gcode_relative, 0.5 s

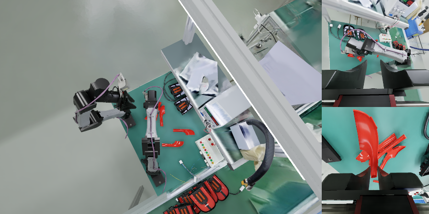R 188 124 77, 1 13 -99, 99 -17 -2, 21. L 104 156 430, 81 -37 -45, -16 -88 44, 42. Camera 124 -100 1252, 11 20 -97, 88 -48 0

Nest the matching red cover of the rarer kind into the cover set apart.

T1 G91 G1 X-0.7 Y-78.0 Z4.3 A-2.8 B-3.9 C-41.1 S0.0
T2 G91 G1 X0.0 Y0.0 Z0.0 A0.0 B0.0 C0.0 S42.2
